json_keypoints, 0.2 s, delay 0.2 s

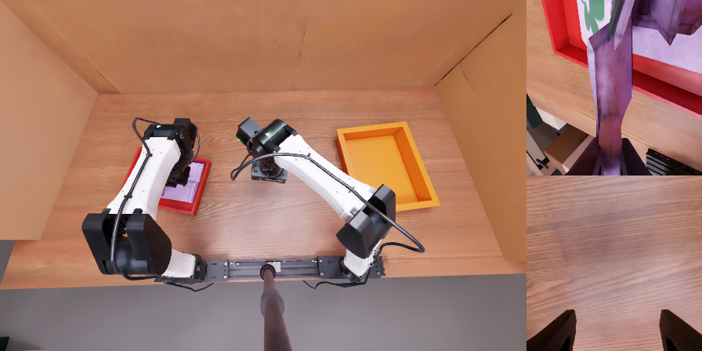R 280 9 164, 0 1 -100, -14 -99 -1, 51. L 267 340 171, -15 58 -80, -16 -81 -56, 11. Camera 63 32 796, 33 -1 -94, -2 -100 0
{"right": {"points": [280.6, 7.8, 284.0, 285.2, 44.3, 164.4, 275.1, -25.5, 163.5]}, "left": {"points": [285.7, 270.2, 266.8, 264.8, 326.8, 161.9, 269.8, 352.4, 179.5]}}

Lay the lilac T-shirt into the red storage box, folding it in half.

{"right": {"points": [274.7, -70.4, 298.0, 277.1, -30.4, 178.6, 272.4, -106.4, 177.4]}, "left": {"points": [272.6, 229.2, 219.6, 256.8, 307.4, 129.4, 258.5, 321.4, 143.5]}}
